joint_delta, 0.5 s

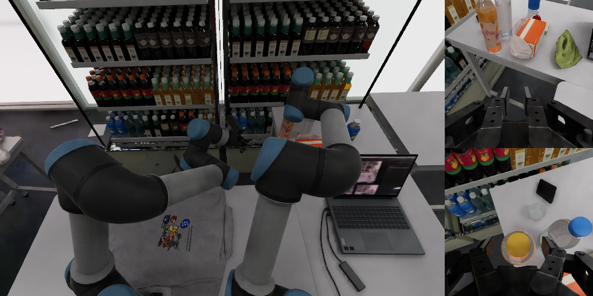R joints -198 -54 72 -138 -90 0, 833 -370 245, 48 -15 -87, -29 -96 0, 64. L joints -217 -65 105 -175 -108 18, 603 -133 221, 34 -66 -67, -89 -46 0, 20. Camera -54 -59 987, 64 3 -77, 2 -100 -2

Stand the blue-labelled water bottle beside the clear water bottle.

R500485479536500500501 L500500500500500500501
